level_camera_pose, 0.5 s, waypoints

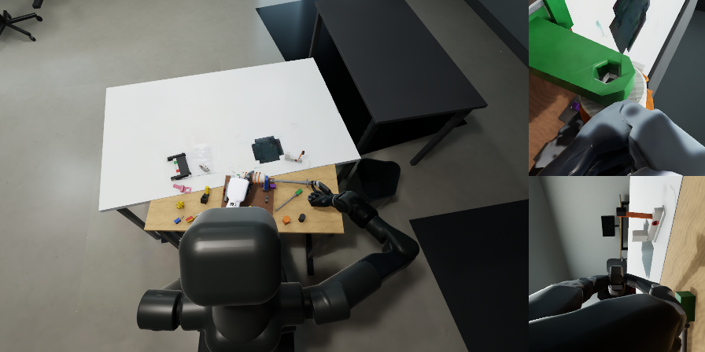R 226 1035 525, -44 1 90, -1 100 -2, 11, tips -22 110 162, -23 143 179, -27 98 112, -46 102 113, -63 103 107. L -38 1028 538, 69 43 58, 11 -86 50, 53, tips 47 101 159, 49 175 163, 42 111 102, 62 113 95, 77 117 89. Camera 1125, 1 88 47, 100 -2 0
R556759381456501590499600498011t500500500i500500500m500500500r500500500l500500500 L490757384569543558511414550053t500500500i500500500m500500500r500500500l500500500

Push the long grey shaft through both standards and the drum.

R556758382455501589497600498000 L491758385570541558509414550004i500499500
